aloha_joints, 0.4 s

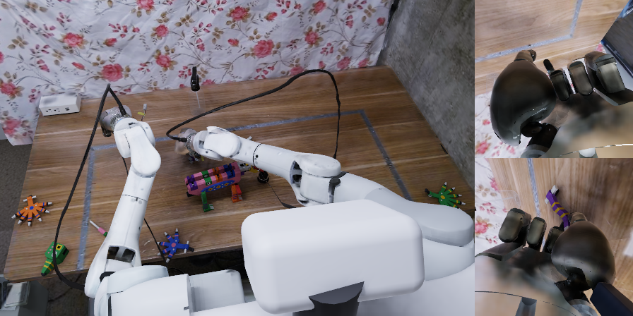R joints 4 10 -82 -33 -63 5 23, 670 144 21, 23 -25 -94, -75 -66 -1, 9, tips 4 -162 234, 5 -179 236, 9 -149 145, 31 -152 139, 49 -153 126. L joints 34 26 19 -99 82 37 -54, 673 332 167, 21 -2 -98, 72 68 14, 21, tips -31 156 224, -30 185 221, -17 158 128, 3 162 122, 21 171 111. Camera -174 120 1060, 61 -9 -78, -15 -99 0
[0.588, 0.445, 0.337, -1.728, 1.423, 0.648, -0.945, 0.22, -0.031, 0.156, 0.224, -0.030, 0.185, 0.221, -0.017, 0.158, 0.128, 0.003, 0.162, 0.122, 0.021, 0.171, 0.111, 0.065, 0.166, -1.436, -0.580, -1.091, 0.085, 0.397, 0.10, 0.004, -0.162, 0.234, 0.005, -0.179, 0.236, 0.009, -0.149, 0.145, 0.031, -0.152, 0.139, 0.049, -0.153, 0.126]

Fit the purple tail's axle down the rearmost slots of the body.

[0.804, 0.537, 0.260, -1.930, 1.320, 0.561, -0.798, 0.26, -0.031, 0.156, 0.224, -0.030, 0.185, 0.221, -0.017, 0.158, 0.128, 0.003, 0.162, 0.122, 0.021, 0.171, 0.111, 0.064, 0.021, -1.375, -0.875, -1.050, 0.053, 0.548, 0.00, 0.004, -0.162, 0.234, 0.005, -0.179, 0.236, 0.009, -0.149, 0.145, 0.031, -0.152, 0.139, 0.049, -0.153, 0.126]
